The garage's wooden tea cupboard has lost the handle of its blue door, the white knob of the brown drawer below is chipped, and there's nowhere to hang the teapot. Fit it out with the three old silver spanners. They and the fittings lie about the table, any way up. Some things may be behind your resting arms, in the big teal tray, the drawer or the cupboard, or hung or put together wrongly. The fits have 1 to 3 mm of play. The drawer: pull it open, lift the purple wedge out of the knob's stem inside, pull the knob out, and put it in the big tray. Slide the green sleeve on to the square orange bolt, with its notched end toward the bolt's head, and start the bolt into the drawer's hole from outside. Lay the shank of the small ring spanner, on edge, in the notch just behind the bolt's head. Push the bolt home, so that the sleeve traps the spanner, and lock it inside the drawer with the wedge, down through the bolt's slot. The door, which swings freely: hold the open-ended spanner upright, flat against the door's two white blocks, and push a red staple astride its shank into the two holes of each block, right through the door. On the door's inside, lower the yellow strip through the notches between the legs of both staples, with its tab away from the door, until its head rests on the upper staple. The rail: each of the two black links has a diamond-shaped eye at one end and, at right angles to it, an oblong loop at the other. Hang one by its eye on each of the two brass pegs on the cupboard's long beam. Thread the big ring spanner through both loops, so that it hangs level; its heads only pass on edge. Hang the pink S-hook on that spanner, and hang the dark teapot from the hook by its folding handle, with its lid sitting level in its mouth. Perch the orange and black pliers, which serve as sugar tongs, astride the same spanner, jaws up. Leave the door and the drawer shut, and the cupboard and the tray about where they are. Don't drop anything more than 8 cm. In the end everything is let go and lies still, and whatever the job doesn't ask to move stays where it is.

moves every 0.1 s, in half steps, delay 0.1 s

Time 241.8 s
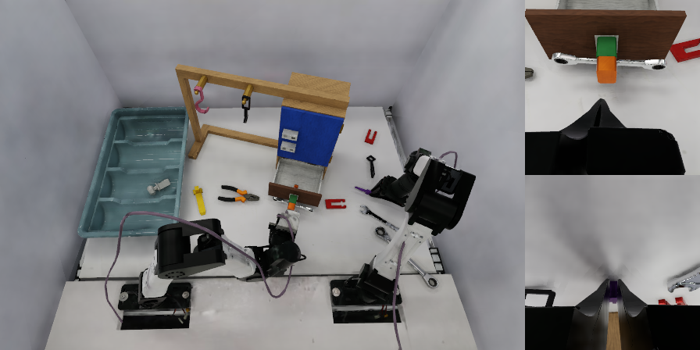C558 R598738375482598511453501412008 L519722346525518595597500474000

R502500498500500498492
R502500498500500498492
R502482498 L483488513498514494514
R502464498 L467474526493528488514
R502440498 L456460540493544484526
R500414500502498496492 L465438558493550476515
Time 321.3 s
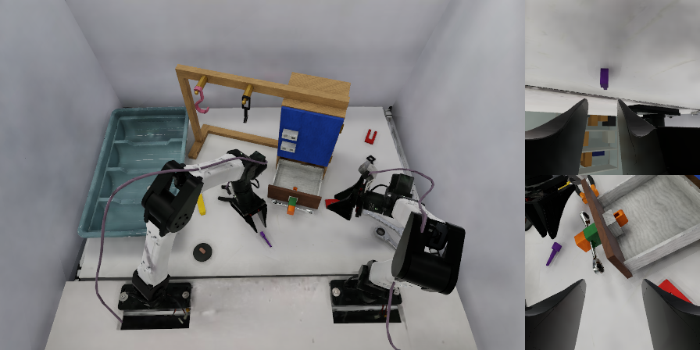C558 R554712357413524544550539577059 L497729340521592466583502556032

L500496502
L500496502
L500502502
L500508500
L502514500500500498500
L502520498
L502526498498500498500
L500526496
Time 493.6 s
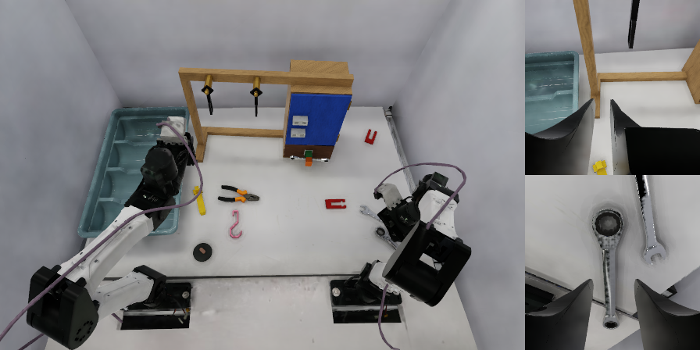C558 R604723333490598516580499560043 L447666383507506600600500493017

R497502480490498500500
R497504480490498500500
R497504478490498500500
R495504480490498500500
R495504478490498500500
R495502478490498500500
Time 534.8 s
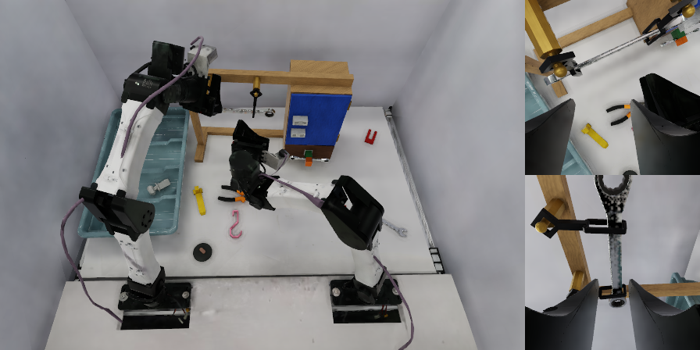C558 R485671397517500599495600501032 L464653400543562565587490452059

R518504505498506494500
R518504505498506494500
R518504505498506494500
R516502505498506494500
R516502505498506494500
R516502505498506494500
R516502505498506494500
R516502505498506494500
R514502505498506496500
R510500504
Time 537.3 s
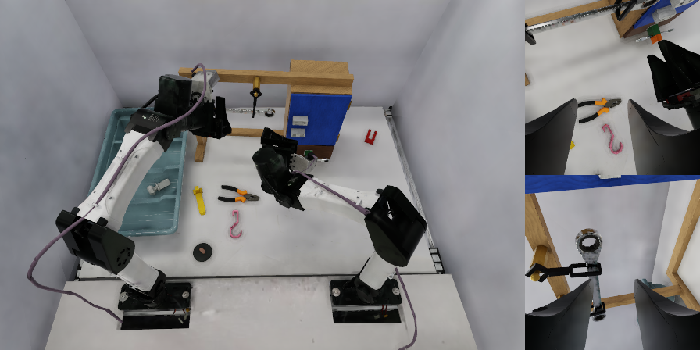C558 R506677393514521597498598479043 L472661386549556567587473459054

R559566475458484504500 L526498463512472463500
R557574473454484504506 L528500461512470461493
R557576471450486502506 L528502461510468459493
R549572474454488502500 L522506465508470464495
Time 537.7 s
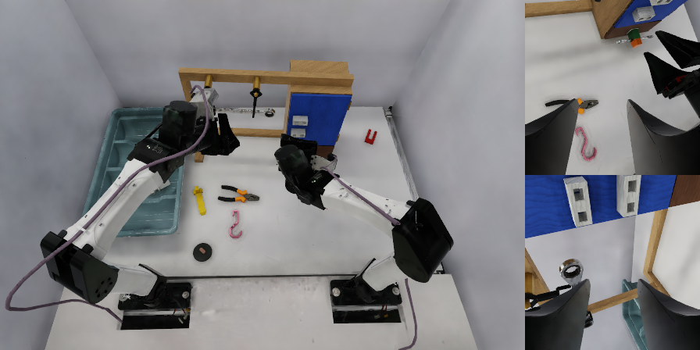C558 R518682390510538592498593462051 L478664376551548572585461465050

R555572469452488502506 L524508461508468462500
R556574465450488502506 L524508461510466459500
R549568468454488502500 L518510465508468466500
R549566468452488502506 L518510461508466462494
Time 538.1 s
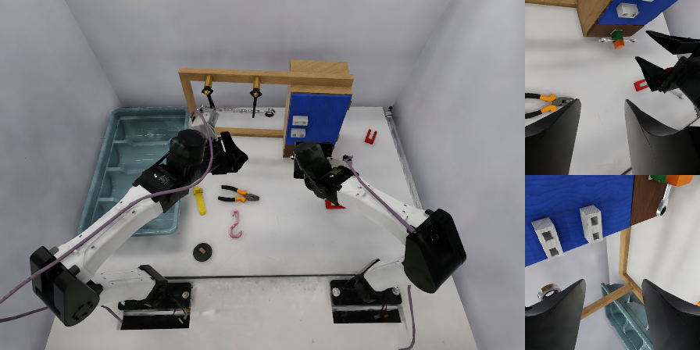C558 R529689386507555583498583445059 L484669366551539576581449472047

R548568464450486500506 L518508463508464460494
R539560468456488500500 L511512469506466464495
R545554468456488500500 L514514463506466462500
R540548466454488502500 L512512465506462458500
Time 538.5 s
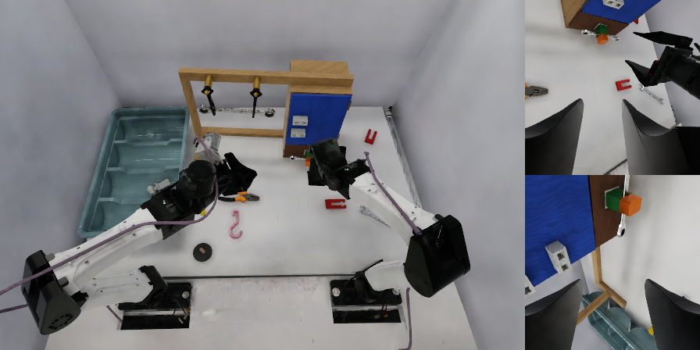C558 R539697382507572569499570428065 L490672356550531581575438477042

R533536472462488502500 L507512470506464464500
R539534474460490504500 L510516461504464462493
R537538474456488504500 L508512466504460458493
R531536479460490504500 L503514472504462464495
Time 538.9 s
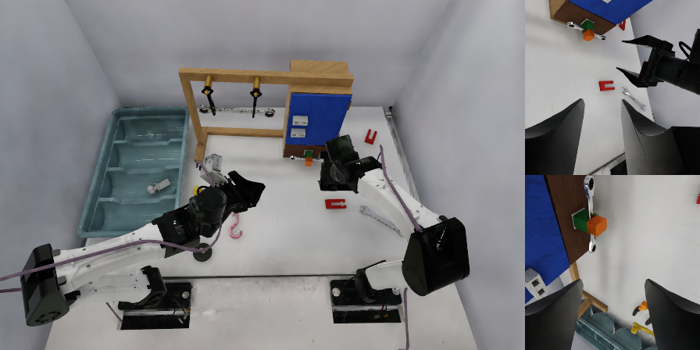C558 R547703377505583555500555417065 L496675348547523585567427483037

R537542476456492504500 L506522464504462462500
R537546470454490504500 L504528466502458462500
R531538475460492506500 L501530470502462466500
R541540472456492506500 L489520486501468476500
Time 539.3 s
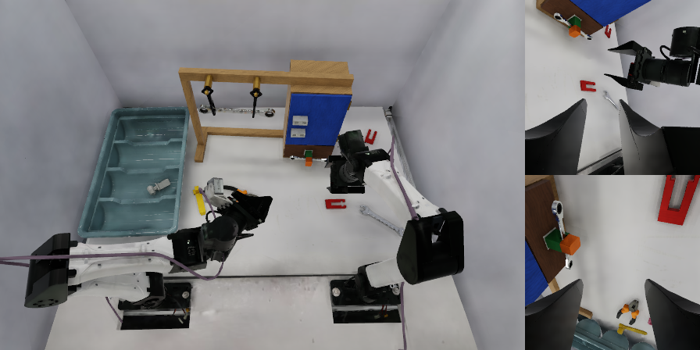C558 R555708374504592538501538408065 L502678338542515590555418488035

R544542466452492508500 L472506511501472484500
R535536474460492508500 L469502519502476490500
R535538472460494508500 L475508515502484496500
R525536471464492508500 L478512511502488500500
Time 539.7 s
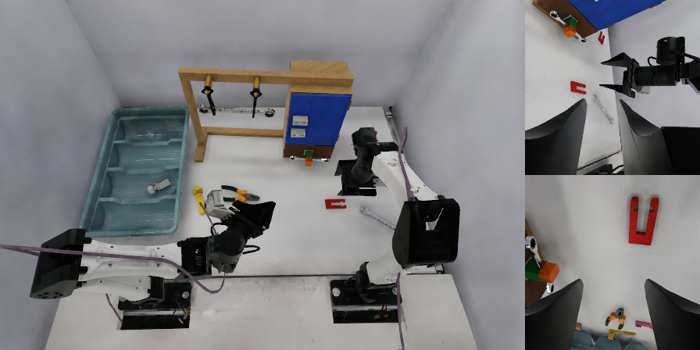C558 R564713370503598520500520402065 L502678337536511593548413491035

R523532477466494508500 L480516509500490504500
R521528483472496507500 L478520509500490506500
R512528489480496507500 L478522509500490506500
R502526496486496507500 L478522509500490506500
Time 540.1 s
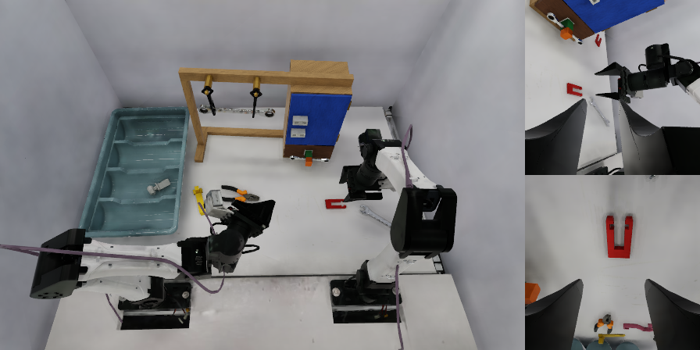C558 R568718366501600507502507400065 L502677337536510593546412491035

R498526500490498506500 L478524509500490506500
R498528500490500504500 L480524509500490506500
R498532502492500504500 L480524509500490506500
R498534502492500504500 L480524509500490508500
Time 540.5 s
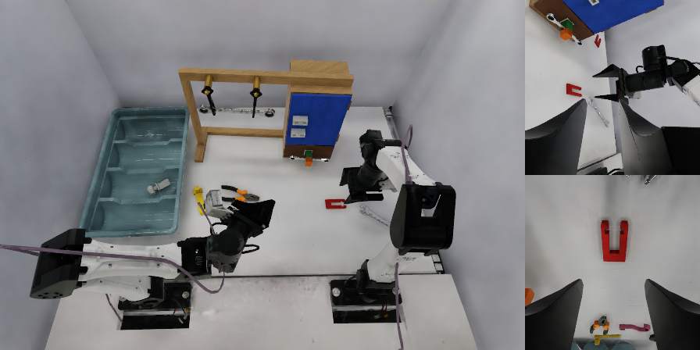C558 R568719366500600505504505400065 L502677337536509593546411491035

R500540500492500504500 L480526507500492508500
R500536496490502504500 L480526507500492508500
R498530496492502504500 L480526507500492508500
R498524498492502504500 L480526507500492508500
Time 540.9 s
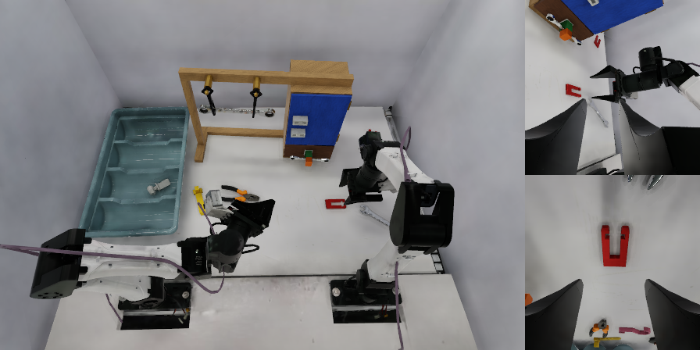C558 R569721366500600504504504400065 L502677337535509593545411491035

R496522498492502504500 L480526507498492508500
R496520496492502504500 L482522507498492508500
R496520496492502504500 L484516507500492506500
R496520496492502504500 L484516507500492506500
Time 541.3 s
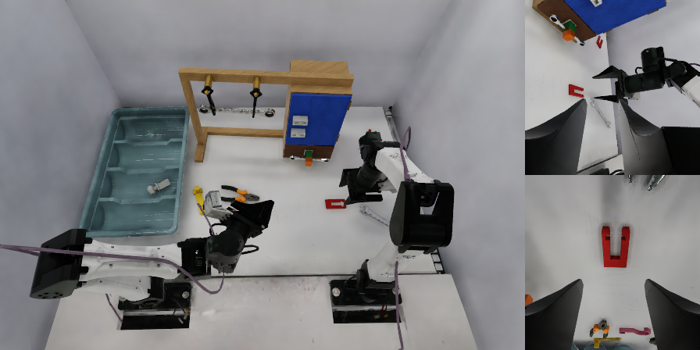C558 R569721366500600505504505400065 L502678337535509593546412492035

R496520496492502504500 L486516507500494506500
R496520496492502504500 L486516507500494506500
R498520496492502504500 L486516505500494506500
R498514498494502504500 L486516505500494506500
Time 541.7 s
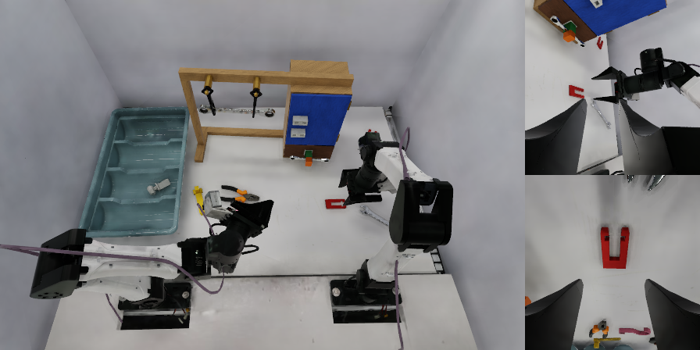C558 R568723366500600503504503400065 L501678337534509594546412492035

R500506500 L486516507500494506500
L486516505500494506500
L488516505500494506500
L488516505500494506500
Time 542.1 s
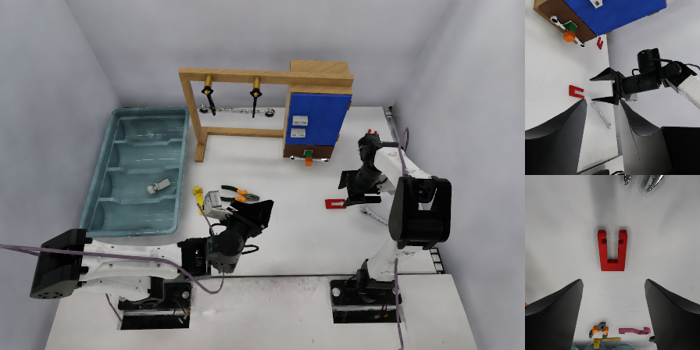C558 R568724366498600501503501400065 L501678337534509594546412492035

L488516505500494506500
L488516505500494506500
L488516505500494506500
L488516505498496506500
L492512504
L496508502
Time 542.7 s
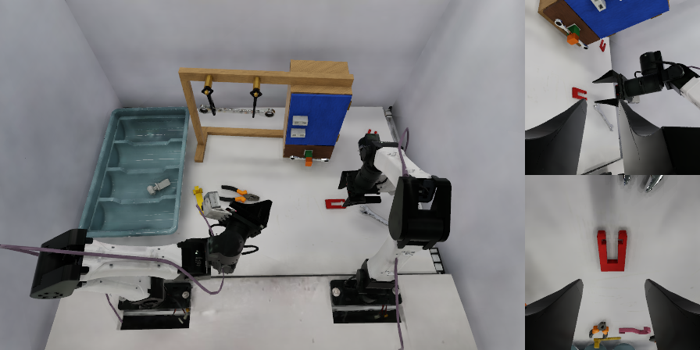C558 R568724365498600501503501400065 L500679338532510594547412493035

L496508502
L496506502
L496506502
L496506502
L496506502
R500516502502500500493 L496506502
R500530502502500500493 L496504502
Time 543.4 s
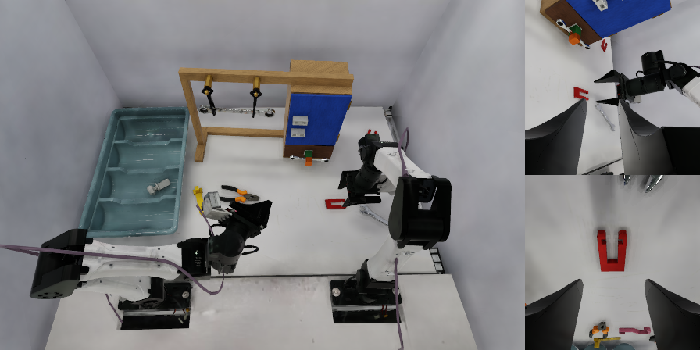C558 R568724365498600501503501400064 L500679337532510594548413493035

R502540502502500500494 L498502502
R502542498
R502538500
R500530502
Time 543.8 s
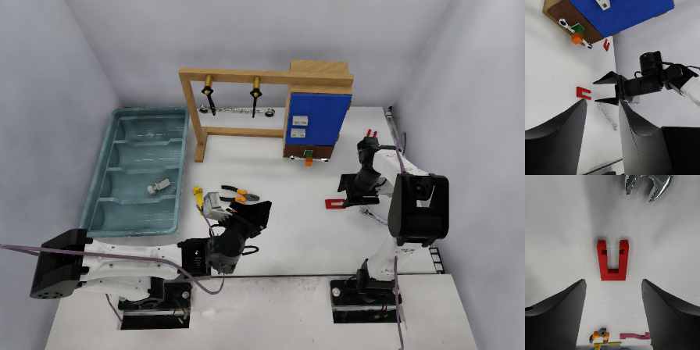C558 R569729366498600501503501400058 L500680337532511594549413493035

R500528500
R500528496
R500528496
R500528496
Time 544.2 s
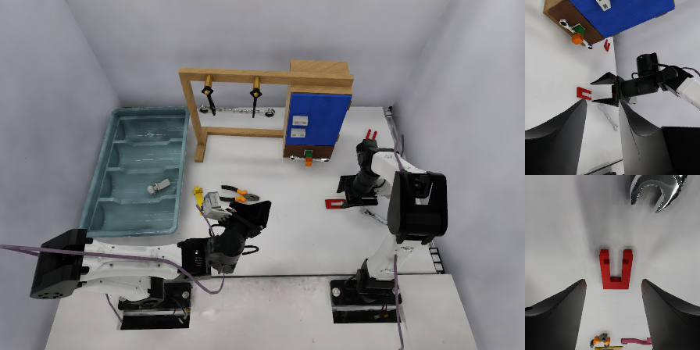C558 R569732366498600502503502400058 L500680338532511594549413494035

R500522496
R500514496
R500510494
R500508492
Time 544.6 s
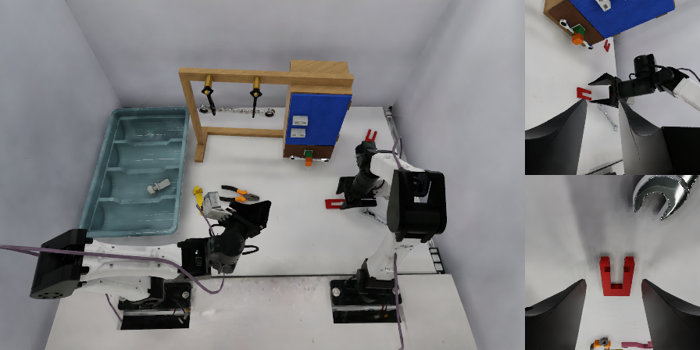C558 R569734367498600502503502400058 L500680338532511594549413494035

R500508492
R500508492
R500508492
R500508492
R500508492
R500508490
R500506492
R500504494
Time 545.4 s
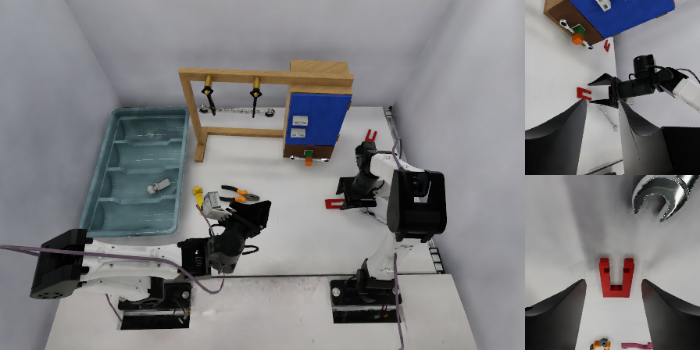C558 R569735366498600502503502400058 L500680338532511594549413494035

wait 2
R500508498
R500514498
R500518498
R500522498
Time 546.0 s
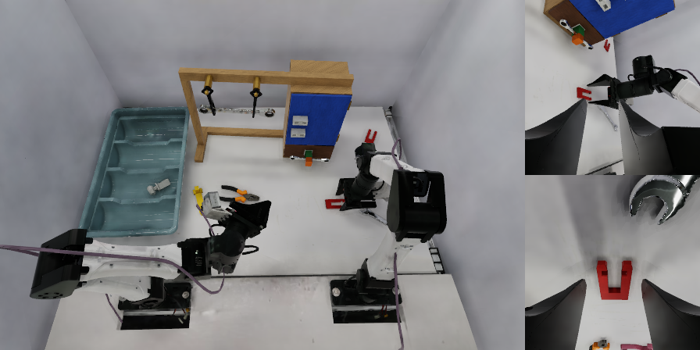C558 R569736366498600502503502400058 L500680338532511594549413494035

R500516500
R500508500
hold
hold
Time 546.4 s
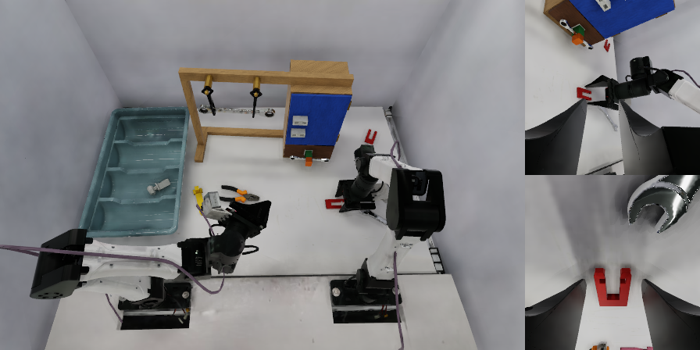C558 R569737366498600501503501400058 L500680338532511594549413494035

hold
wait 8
R500504502500500498460
R500504502500500498460
R500502504502500498460
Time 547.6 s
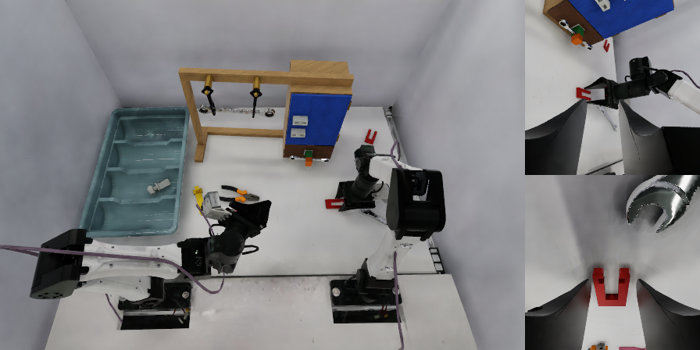C558 R568737365497600501504501400040 L500680338532511594549413494035

R502502506502502498467
R502502506502502498467
R502502506502502498467
R502484506 L524500501
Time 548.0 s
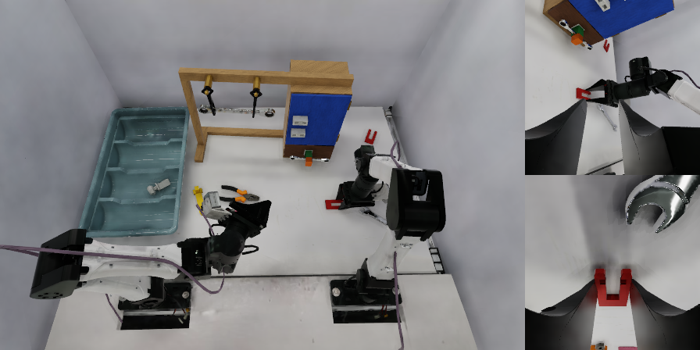C558 R568738365497600501504501400033 L500680338532511594549413494035

R502466504 L550500502
R498436504502500498490 L572502503
R496408502502498500490 L582506502
R496410508 L556504499
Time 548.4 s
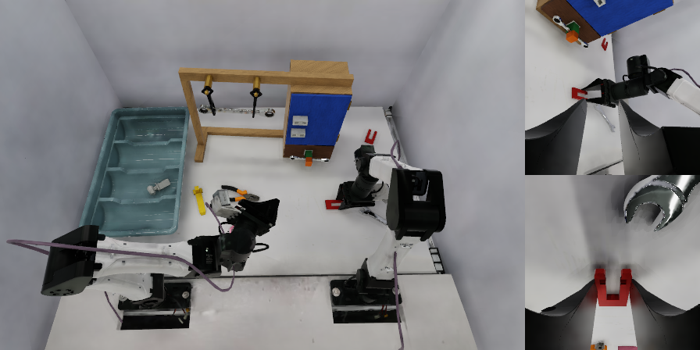C558 R568736365497600500504500400033 L507680339531512594550414494035

R478404505510488504490 L530500497
R460412492508476510490 L510498494
R439410485511464516490 L504500492
R423402488515454519490 L504500494
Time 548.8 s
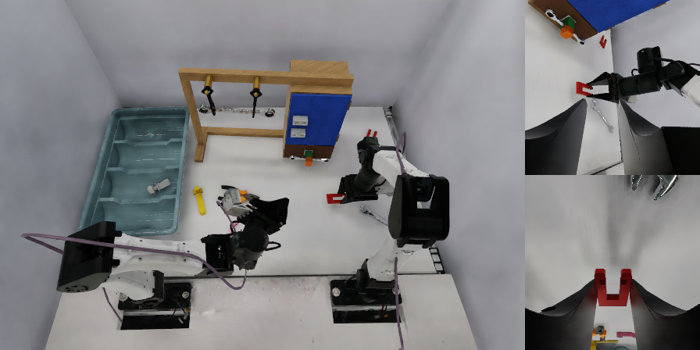C558 R567727366496600503508503400033 L512680340531512594550414494035

R436418491515462515490 L504500492
R434418491515460517490 L504502494
R431418489515460519490 L504502494
R444428493513466515490 L502502494
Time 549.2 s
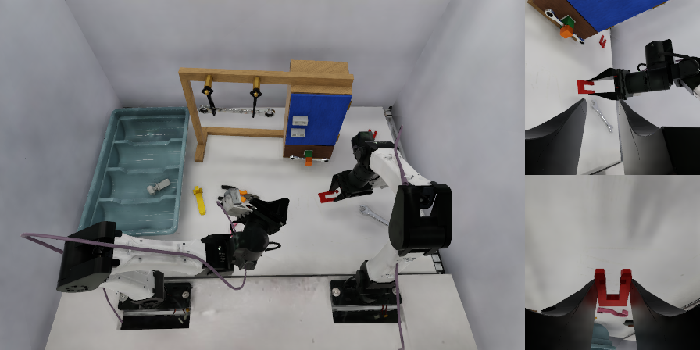C558 R558719364488599506526509404033 L512680339532512594550414494035

R436420493517462517490 L502502494
R431414489517460519490 L502502494
R442424491515466517490 L502502494
R433416489517462519490 L502502494
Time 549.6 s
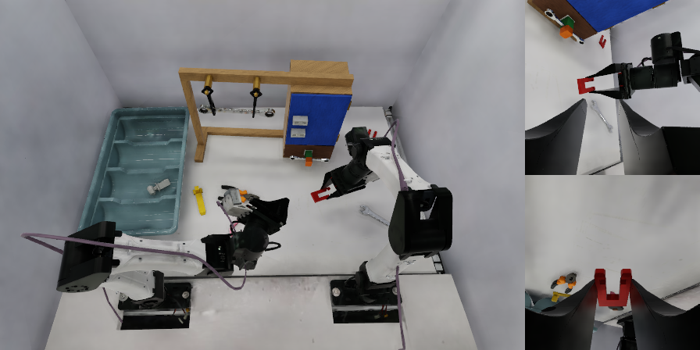C558 R550712363480598508541516410033 L512680339532512594550413494035

R431414487517458521490 L502502494
R439422489515466517490 L500504498
R433414487517462521490 L500508500
R431414483517460521490 L500508502
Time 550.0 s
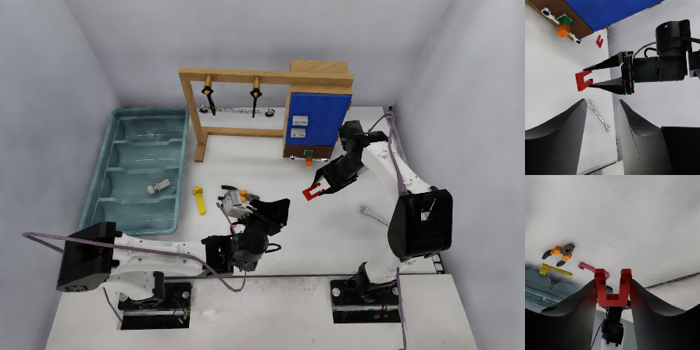C558 R542705363471595509554524419033 L512679339532511594548413493035

R441422483515466519490 L500510500
R437418483517464521490 L500510500
R443424481515466519490 L498508500
R443422483515464519490 L500508500
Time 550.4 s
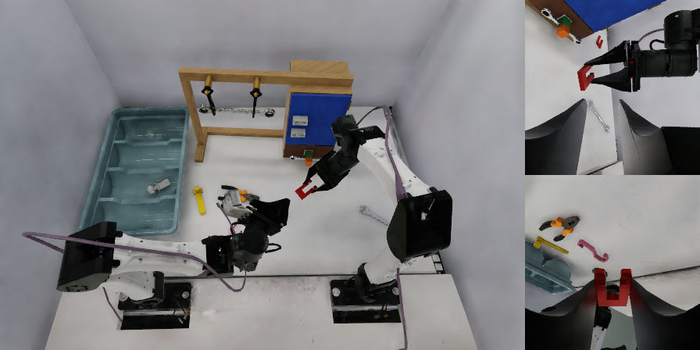C558 R535699361463593509563532430033 L512679339532510594548413494035

R453434486513472515490 L500510500
R459442486509476516490 L500510500
R463452486507480514490 L500510500
R463452488507480514490 L500510500
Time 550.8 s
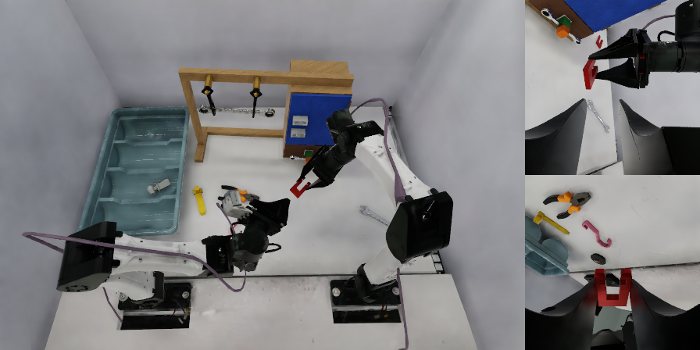C558 R529693360457590509569539439033 L512679339532510594548413494035

R463454490507480512490 L500510500
R467456489505482512490 L500508500
R469460489504484510490 L498506500
R469460489504484510490 L498504500
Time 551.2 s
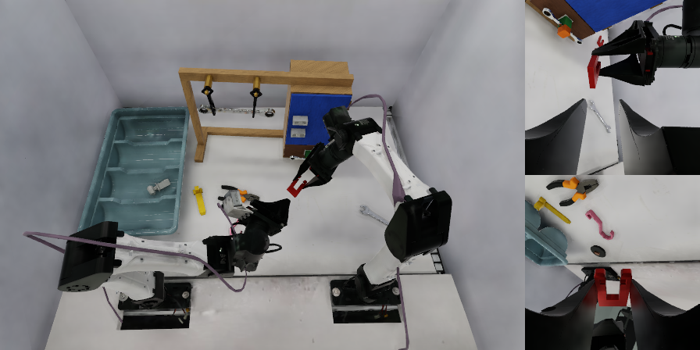C558 R526690360454588508572542445033 L512680339531511594549413494035

R469460489504484510490 L498504500
R474462491504486510490 L498504500
R480466491504490510490 L498504500
R484470491502492508490
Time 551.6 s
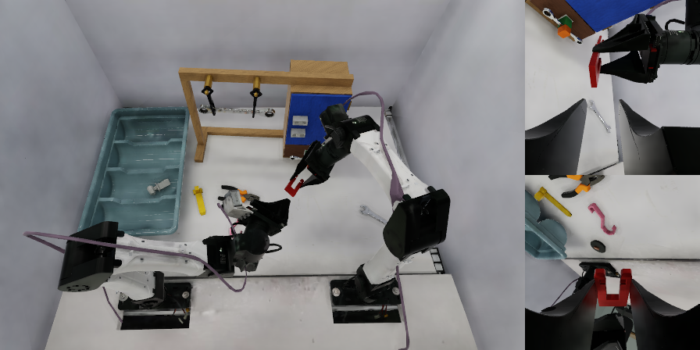C558 R524688360452588507574544449033 L512680339531511594549413494035

R484470491502494508490 L498504500
R486470493502494508490
R486472493502494508490
R486470493502494508490
R486472493502496508490
R486472493502496506490
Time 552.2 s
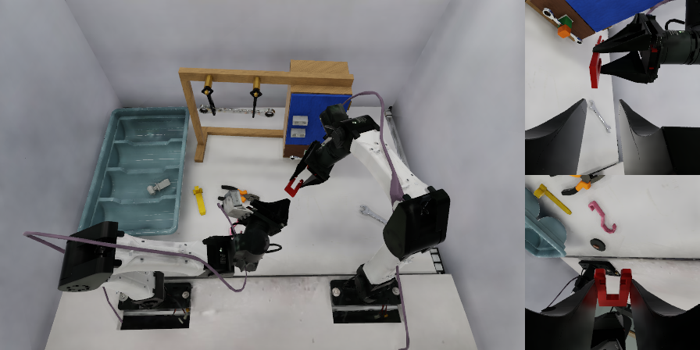C558 R524688359452587506574545450033 L512680339531511594549413494035

R486472495502496506490
R486472495502496506490
R486472495502496506490
R486472495502496506490
R486472495502496506490
R488474495502496506490
R492484494
R496492494
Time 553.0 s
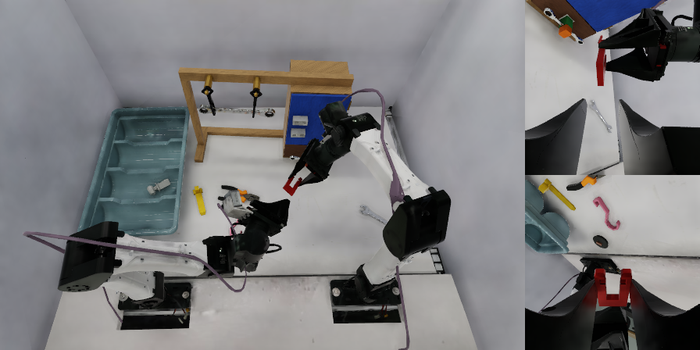C558 R522685359450586507574547452033 L512680339531511594549413494035

R498496496
R498496498
R498496498
R498496498
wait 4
R500498500 L503502512500500500493
R500500500 L505504520500502500493
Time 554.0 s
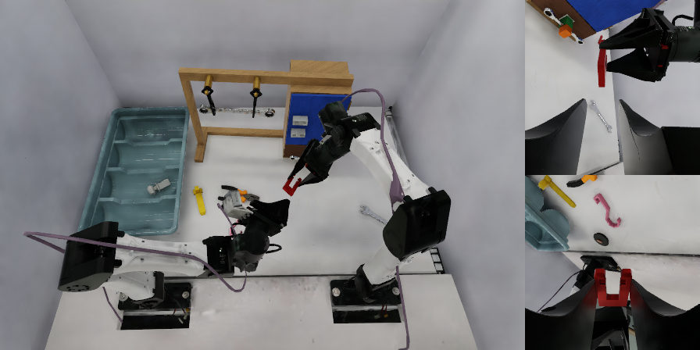C558 R522685359449586506574547452033 L512680339531511594549413494034

R500502498 L509506526500504502494
L511508526
L513506521500506504500
L515504517502508504500
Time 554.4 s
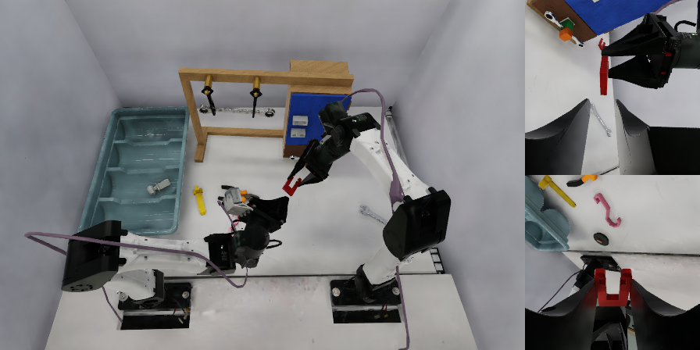C558 R522685359449586506574547452033 L512681342530511595548413495028

L515502519502508502500
L515500521502506502500
L513500517500506502500
L512498509500506504500
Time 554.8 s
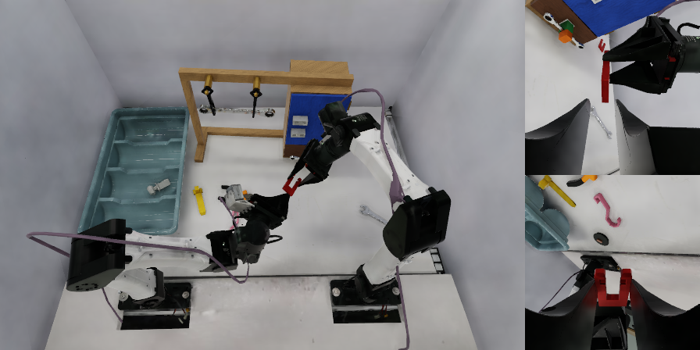C558 R522685359449586506574547452033 L513682344530511595549413494028

L512494505502506502500
L510492504502506502500
L510492504502506502500
L508494504
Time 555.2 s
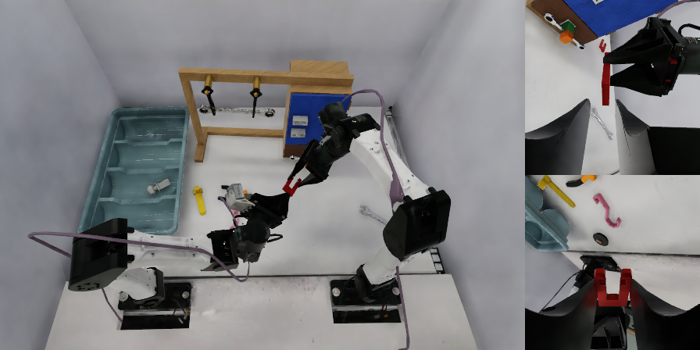C558 R522685358449586506574547452033 L513682345531511595549413494028

L508494504
L508494504
L508494506
L508494506
L508494504
L508494504
L508494506
L508494506
L508494504
L508494504
L508494504
L508494504
L508494504
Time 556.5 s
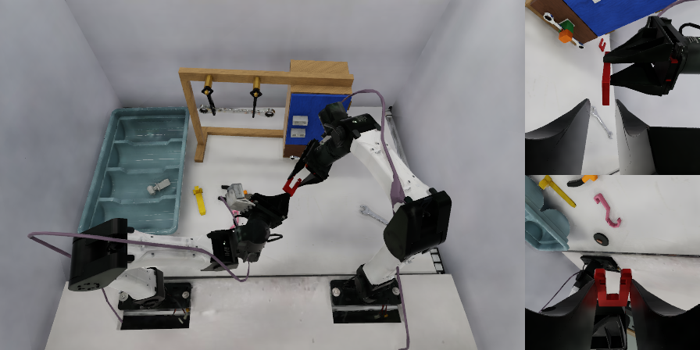C558 R522685358449586506574547452033 L513682345531511594549413494028

L506494504
L506494504
L504494502
L504492502
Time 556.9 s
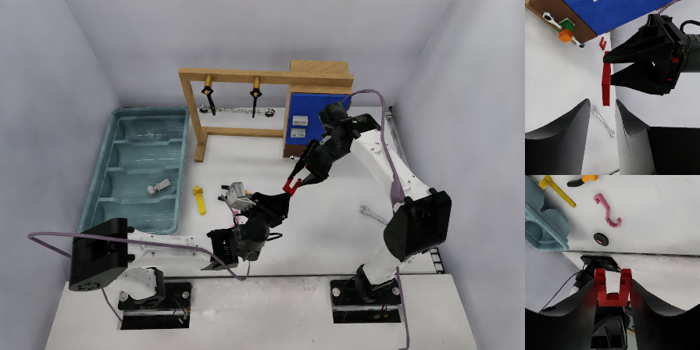C558 R522685358449586506574547452033 L514682345532511594550414493028

L504492502
L504492502
L504492502
L506494510
L507494516
L509494520
L511490516
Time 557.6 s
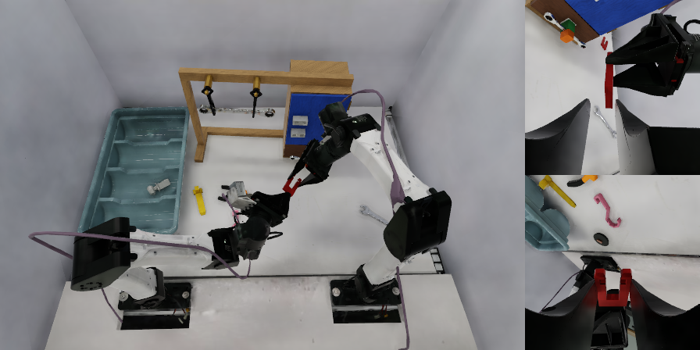C558 R522685358449586506574547452033 L514684346532512594551414493028

L513484513
L513486513
L511484516
L511484512
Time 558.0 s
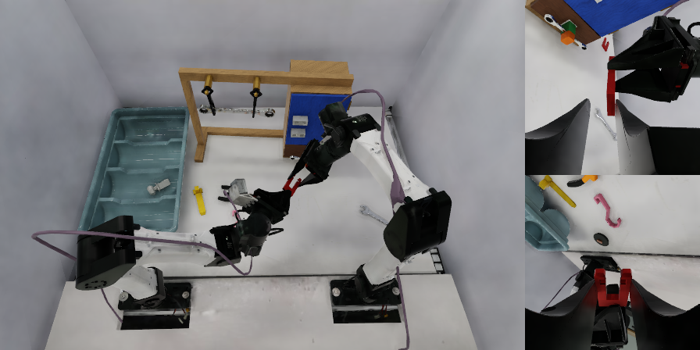C558 R522685358449586506574547452033 L515684349532512594551414493028

L508484506
L508484502
L506484502
L506484502
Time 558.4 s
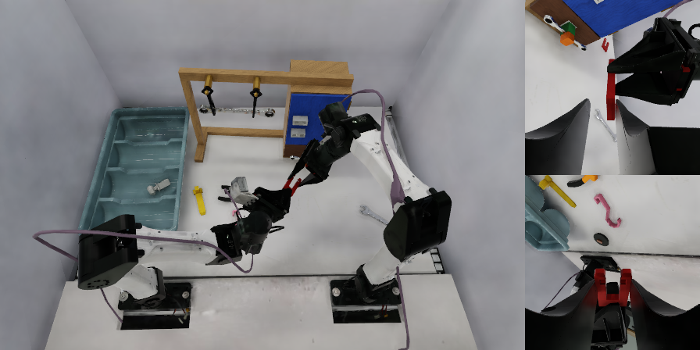C558 R522685358449586506574547452033 L515684350533512594551414493028

L506484502
L506484502
L506484502
L506486502
L504490502
L502496500
hold
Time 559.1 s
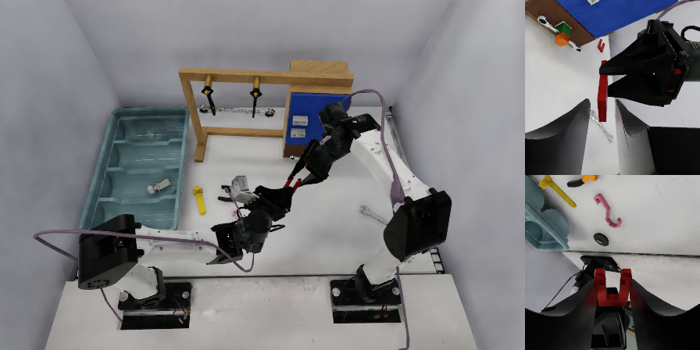C558 R522685358449586506574547452033 L516682350533511594549413493028

hold
L500500500500500502472
L500500500500500502472
L500500500500500502482
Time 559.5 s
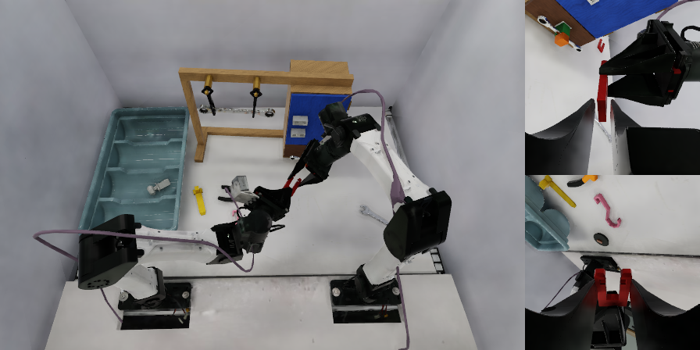C558 R522685358449586506574547452034 L516682350533511594549413492013

L500502500500500502493
L498502500500500502493
L498502500500500502493
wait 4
R500500500498500500515
R500500500498500500515
R500500500498500500514
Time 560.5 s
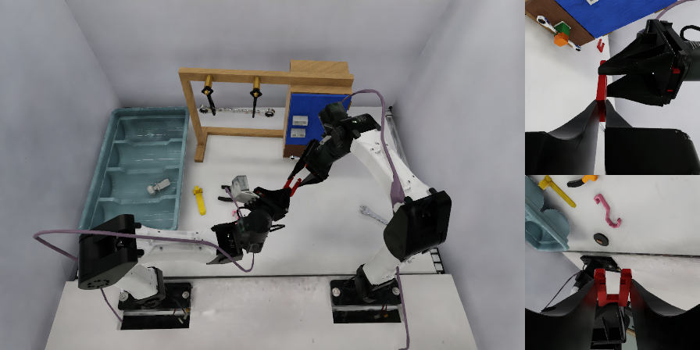C558 R522685358449586506574547452040 L516682350533511594550414492008

hold
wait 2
R498500504
R510482504
R520462501
